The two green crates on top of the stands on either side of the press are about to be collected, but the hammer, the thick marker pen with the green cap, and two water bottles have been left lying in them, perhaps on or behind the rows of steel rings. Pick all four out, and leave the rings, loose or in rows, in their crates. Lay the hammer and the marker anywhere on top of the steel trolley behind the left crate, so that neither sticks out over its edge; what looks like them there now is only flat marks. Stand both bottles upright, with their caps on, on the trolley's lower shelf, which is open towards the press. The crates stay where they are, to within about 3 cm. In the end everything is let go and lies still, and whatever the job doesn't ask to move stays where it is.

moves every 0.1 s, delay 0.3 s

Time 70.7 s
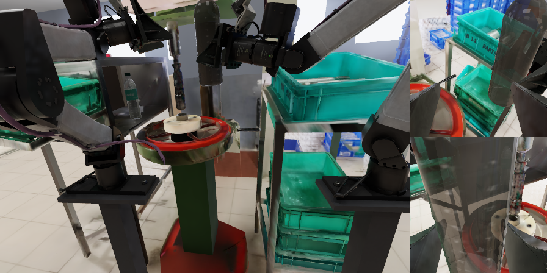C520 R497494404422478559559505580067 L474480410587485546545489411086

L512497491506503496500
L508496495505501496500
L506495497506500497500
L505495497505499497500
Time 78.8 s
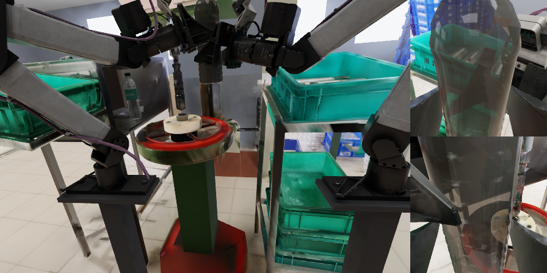C520 R497494404422477558559505581086 L507481407593472525525495403068

R528512480 L490490503
R532519477498501498500 L483490509
R527521482498502497500 L481492509
R521519487498502497500 L478503509500501500490
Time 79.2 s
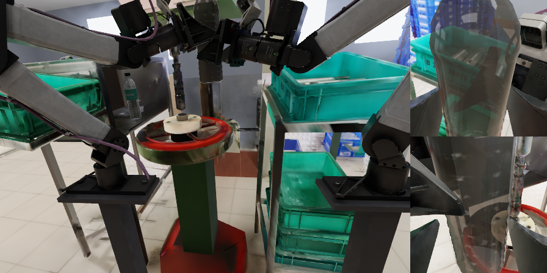C520 R502492400422475558558505581086 L506480408592471526526496403068

R517520490497502497500 L475512510500499501490
R517520492497503497500 L472520512499497502490
R512517497498503497500 L472530513497495503490
R506515502498503497500 L472532514498492503490
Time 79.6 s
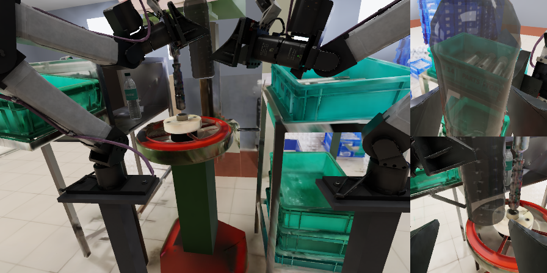C520 R509494394422474556557505582086 L499476414590467529531500405068

R503516505497503496500 L474529513499491503490
R502517505497503496500 L473528514500488503490
R502516505497503496500 L471528517501486502490
R502515505497503497500 L476524514502488502490
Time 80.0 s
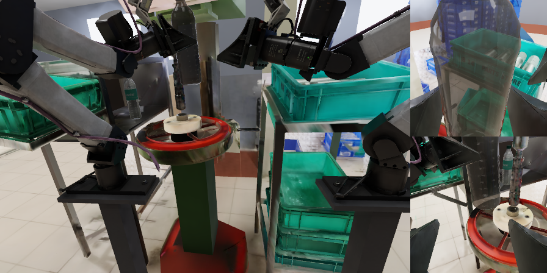C520 R512494391422473556557505582086 L488482421586468539542501409068

R502515505497503497500 L475524517502486502490
R502515505497503497500 L473525521502483502490
R502515505497503497500 L476522519501485502490
R502515505497503497500 L475522522501483502490
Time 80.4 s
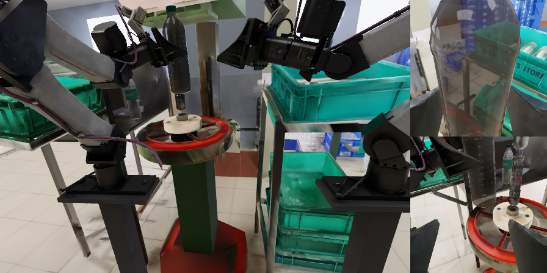C520 R512495391421474556557505582086 L479489427580469551555505417068

R502513505498503497500 L471522525502481502490
R502510504498503498500 L475520521501483502490
R501507503 L473520524500482502490
R500505502 L471518526500480502490
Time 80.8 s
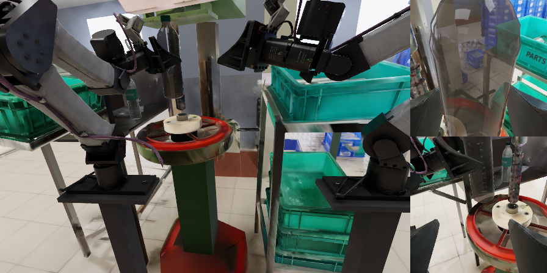C520 R513497391422476557558505581086 L471493433571469563568509428068

R500504501 L475518523500483502490
R499504501 L472517524500482502490
R499504501 L470516527501480503490
R499504500 L474515522500483502490
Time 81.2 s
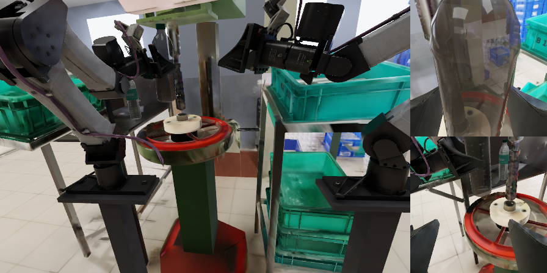C520 R513498392423476559559505580086 L464497440561470573579511439068

R499503500 L472513524500482503490
R499503500 L469509526502480503490
R499503500 L474507522501484503490
R499503500 L472503525502482503490
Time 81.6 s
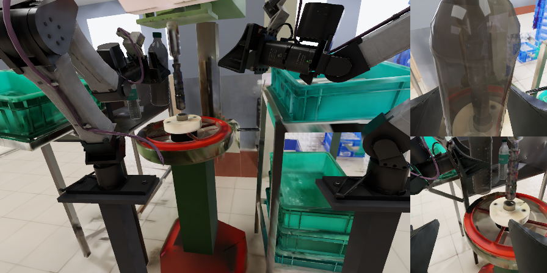C520 R513498392423476559560505580086 L456501448548472583588513454068

R499503500 L470497528504480503490
R499503500 L474495524504483503490
R499503500 L474495525504482503490
R500503501 L474494528504481503490
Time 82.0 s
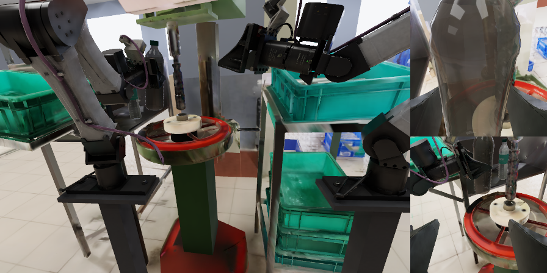C520 R513498392423476559560505580086 L448506456534475591594515469068

R500502501 L478493525504484503490
R500502501 L478496526503483503490
L479495529504483504490
L483494524503486503490
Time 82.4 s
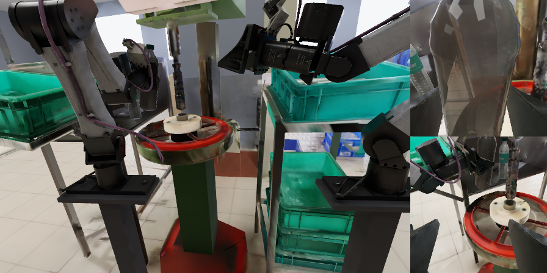C520 R513498392423477559560505580086 L439508465516476596597519488068

L482497525503484503490
L481496528503483504490
L485496525503486503490
L482498526502485504490
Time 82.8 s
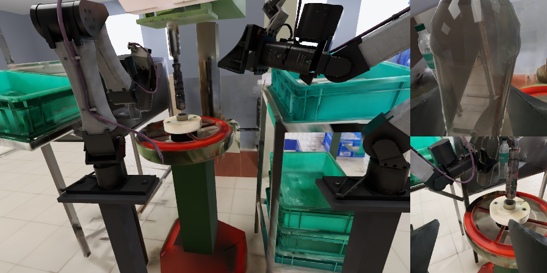C520 R513498392423477559560505580086 L432510473500476597597523506068

L481497529503484504490
L485496527503486504490
L484500528502486505490
L483499530502486505490
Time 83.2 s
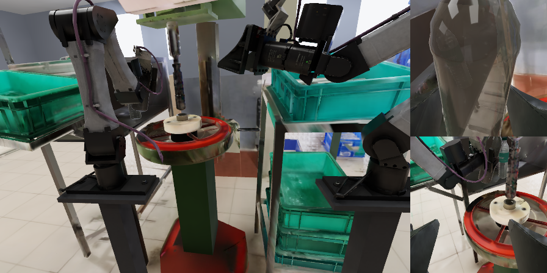C520 R513498392423477559560505580086 L425512482484476596594527522068

L482499533502487505490
L481500533501490506490
L480501534500492507490
L480502536499494508490
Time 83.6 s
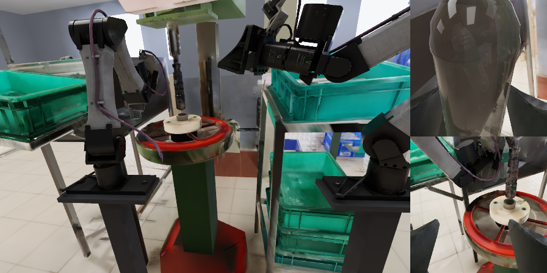C520 R513499392423477559560505580086 L417514494468476591586533539068

L483501524500496506490
L481503523500498505490
L480503527500500504490
L477505534500501505490
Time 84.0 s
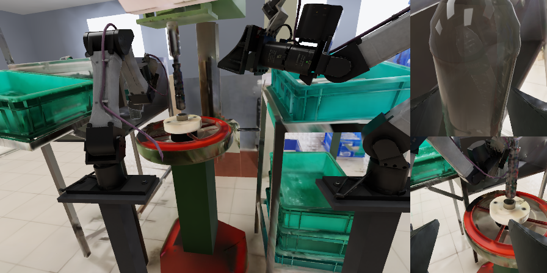C520 R513499392423477559560505580086 L413516504463475589581538545068

L475509534500501504490
L476512534501502503490
L478512532502503501490
L476512529504502498490
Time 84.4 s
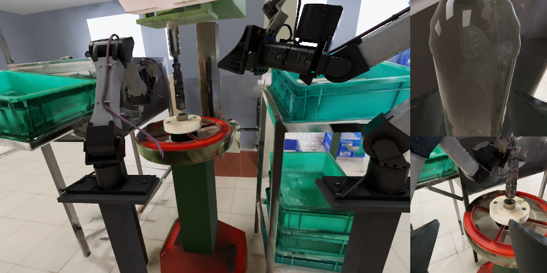C520 R513499392423477559560505580086 L405519512459475588577542548068

L473513526505501495490
L477510520506501495490
L478506511508499491490
L479502504510498488490
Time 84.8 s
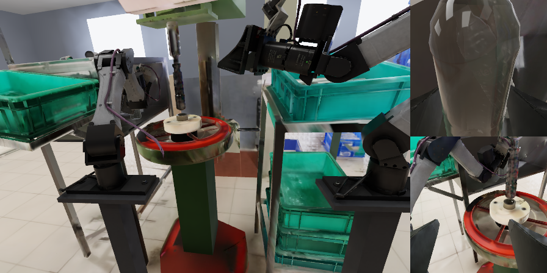C520 R513499392423477559560505580086 L396525522456475586575542551068

L479498499512497486490
L478498495513495485490
L478499492514494484490
L479499491515494484490
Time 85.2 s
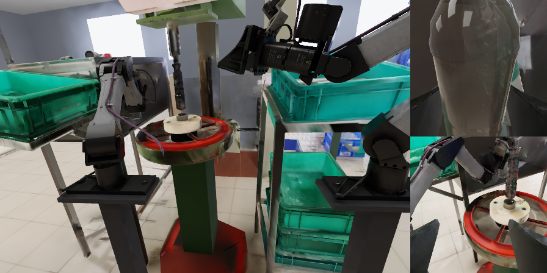C520 R513499392423477559560505580086 L388529525450475583576534556068

L482502491514495486490
L483504491513496488490
L487504494510497491490
L491507496507499493490
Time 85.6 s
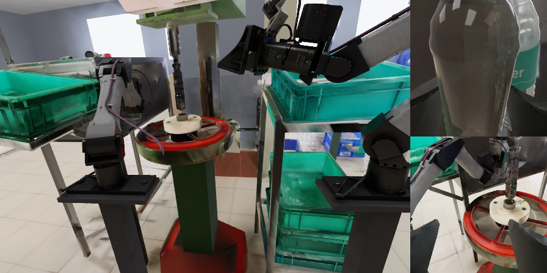C520 R513499392423477559560505580086 L383530522440473575574517565068

L494508498506500495490
L496508499505501497490
L496510500504502497490
L497510500504502498490
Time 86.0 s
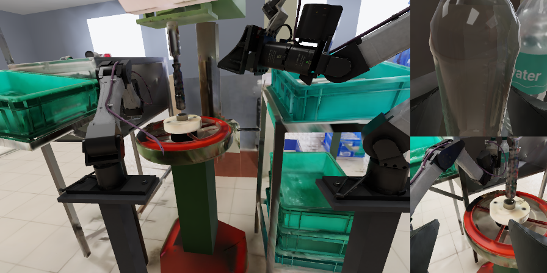C520 R513499392423477559560505580086 L379531519434473570571506570068

L497507500504502498490
L497505500504502499490
L497502501503502499490
L497501501503502499490
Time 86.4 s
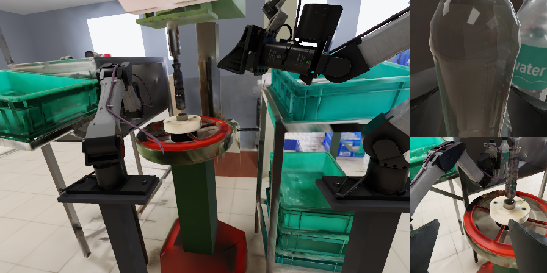C520 R513499392423477559560505580086 L379534519432473568570503571068

L498499501503503499490
L498499501503503499490
L498499501503503499490
L498499501502503500490
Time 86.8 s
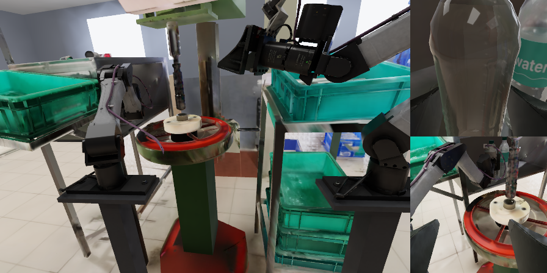C520 R513499392423477559560505580086 L379535518432473568570502572068

L498499501502503500490
L498499501502503500490
L498499501502503500490
L498499501502503500490
L498499502502503500490
L499499502502503500490
L501500502502503500490
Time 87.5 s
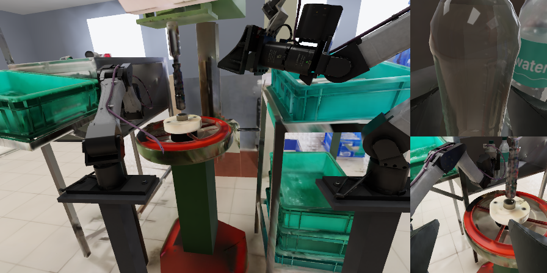C520 R513499392423477559560505580086 L378535518431473568570502572068

L503500503502503500490
L504500503501503500490
L503501503
L503501503
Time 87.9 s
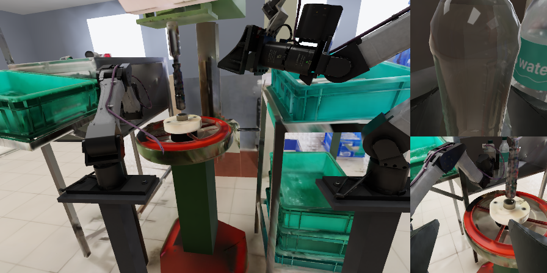C520 R513499392423477559560505580086 L377535518431472567570501572068

L503505503
L503509503
L503511503
L503511503
L503508503
L503508503
L503508504
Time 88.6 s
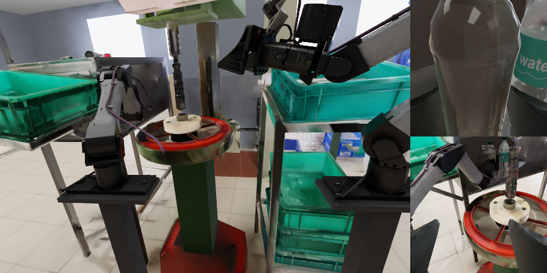C520 R513499392423477559560505580086 L377536518431472567570500572068

L503507504
L503507504500503500520
L503507504500503500520
L503508504499503500516
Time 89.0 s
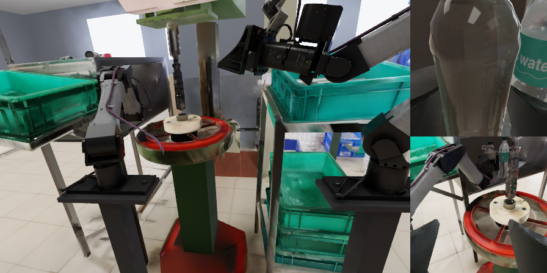C520 R513499392423477559560505580086 L377536518431472567570500572068

L503512503498502500500
L502513502498502500500
L502513502498502500500
L502514502497502500500
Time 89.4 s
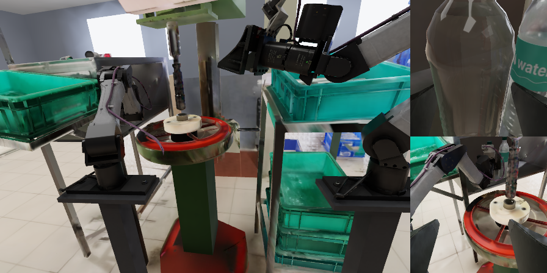C520 R513499392423477559560505580086 L377535518432470567570499571086

L508505497496502498500
L513496491494502497500
L519494484493502496500
L522484478496501496500
L530480474496502494500
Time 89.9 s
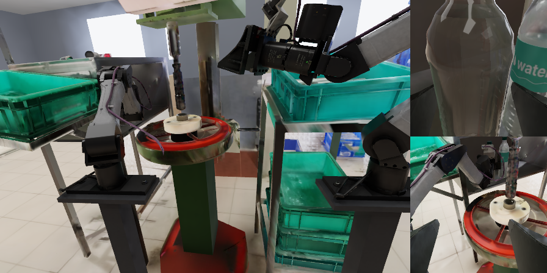C520 R513499392423477559560505580086 L378537517432473568570500571086

L536486471493502493500
L528492478495501494500
L526491475499501498500
L527496470
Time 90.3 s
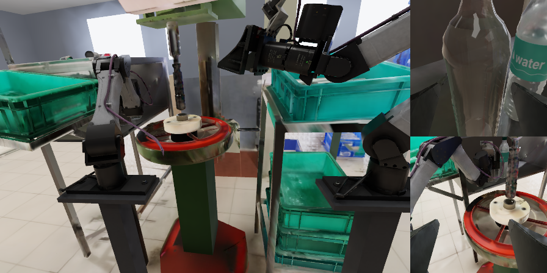C520 R513499392423477559560505580086 L383532511431479569571501571086

L530499467498501501500
L531494469499501503500
L527493472499501504500
L522497475497500504500
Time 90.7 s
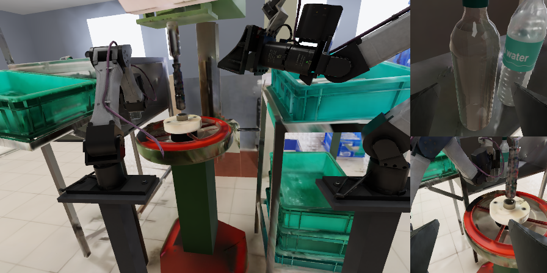C520 R513499392423477559560505580086 L390528504432480570572499570086

L518499478496500503500
L516500481496500503500
L514499483497500503500
L513500485497500502500
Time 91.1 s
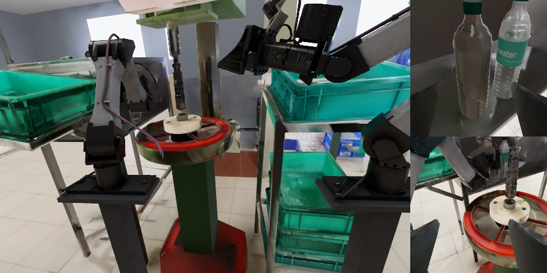C520 R513499392423477559560505580086 L398525497433476570573500569086

L512501486497500502500
L512501487498500502500
L512501487498501502500
L512502487497501502500
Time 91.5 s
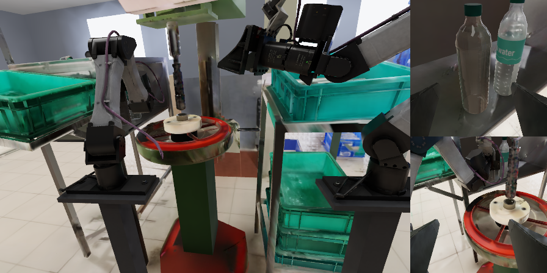C520 R513499392423477559560505580086 L401523493433475570572501569086

L510502489497501502500
L508502491497501501500
L507503493497501501500
L507503494497501501500
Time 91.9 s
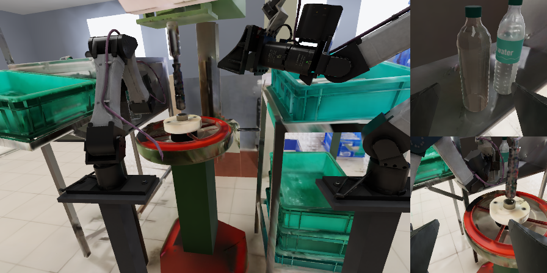C520 R513499392423477559560505580086 L403522491434473570572502569086

L507504494497501501500
L507504494497501500500
L507504494497501500500
L507504494497501500500
L507504494497501500500
L507504494497501500500
L507504494497501500500
L507504494497501501500
L507503494497501501500
L506503496
L504502496
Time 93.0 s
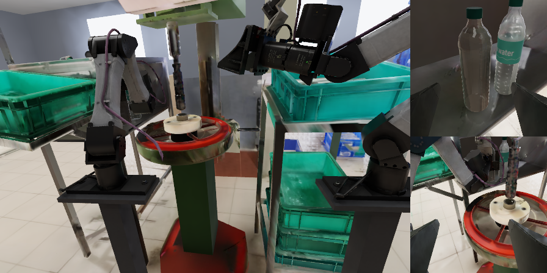C520 R513499392423477559560505580086 L403522490434473570572502569086

L504502496
L504503496
L504503496
L504503496
L504503496
L504503496
L503501498
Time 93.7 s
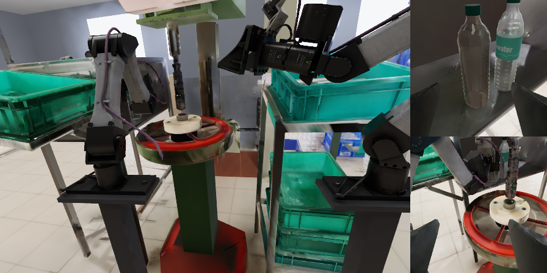C520 R513499392423477559560505580086 L404523490434474571573503569086

done
